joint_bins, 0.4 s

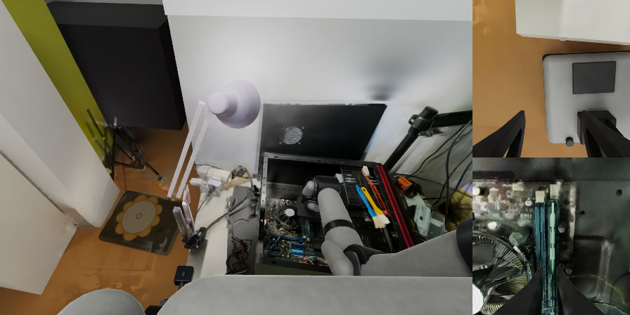R joints 0 -11 11 -72 -12 61 0, 497 -186 54, 21 -3 -98, -13 -99 0, 12. L joints 59 24 4 -139 5 60 0, 197 198 62, 26 -2 -97, -3 -100 1, 50. Torso joints 708. Base. Camera 66 60 803, 69 1 -72, 1 -100 0

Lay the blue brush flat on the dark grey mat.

133 128 125 112 128 139 128 40 128 128 128 128 128 128 128 143 128 128 128 128
